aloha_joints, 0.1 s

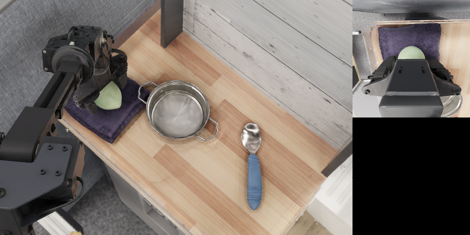R joints 36 17 19 0 55 -54, 261 189 40, 1 0 -100, 100 -2 1, 54. Camera 88 -114 763, 28 25 -93, 67 -75 0
[0.637, 0.303, 0.332, 0.004, 0.961, -0.936, 0.97]

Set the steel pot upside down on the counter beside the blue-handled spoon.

[0.607, 0.225, 0.284, 0.030, 1.086, -0.986, 1.00]
